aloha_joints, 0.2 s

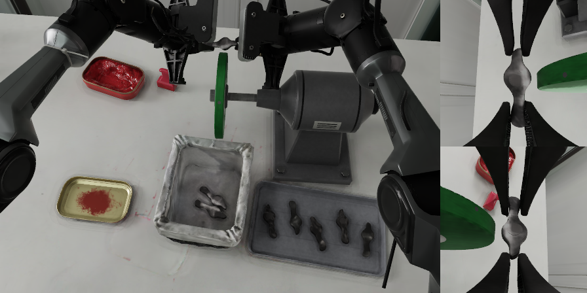R joints 17 131 -124 40 54 -103, 536 -23 206, 41 66 -64, 82 4 56, 6. L joints -20 126 -118 -30 49 90, 537 44 199, 48 -52 -71, -84 -4 -54, 11. Camera 1 -38 724, 53 6 -85, 10 -99 0
[-0.341, 2.199, -2.058, -0.528, 0.855, 1.568, 0.11, 0.290, 2.278, -2.167, 0.705, 0.945, -1.805, 0.06]

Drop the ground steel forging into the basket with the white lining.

[-0.348, 2.157, -1.978, -0.545, 0.811, 1.598, 0.00, 0.292, 2.231, -2.075, 0.734, 0.899, -1.857, 0.00]
